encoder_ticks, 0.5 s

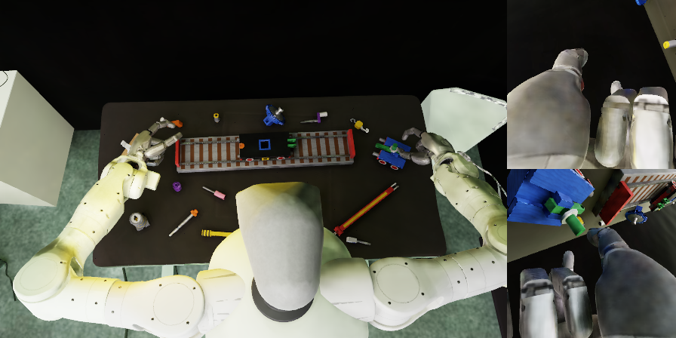R joints 78 -79 -22 77 -61 -16 15, 455 -457 109, 33 57 -75, -86 50 0, 33, tips -32 -76 200, -30 -115 200, -15 -76 100, 4 -80 92, 22 -87 79. L joints 86 -81 -12 103 -16 -7 -4, 492 268 240, 35 -92 -20, 72 40 -57, 54, tips -39 74 198, -39 139 198, -12 79 97, 5 80 91, 24 86 80. Camera 3 52 1301, 32 -1 -95, -7 -100 -1
2936,1155,1803,2926,1359,1861,2223,33,-32,-76,200,-30,-115,200,-15,-76,100,4,-80,92,22,-87,79,3022,1129,1907,3224,1866,1971,2000,54,-39,74,198,-39,139,198,-12,79,97,5,80,91,24,86,80

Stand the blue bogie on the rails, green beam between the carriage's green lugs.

2933,1162,1801,2929,1358,1847,2209,32,-32,-76,200,-30,-115,200,-15,-76,100,4,-80,92,22,-87,79,3022,1129,1907,3224,1866,1971,2000,53,-39,74,198,-39,139,198,-12,79,97,5,80,91,24,86,80
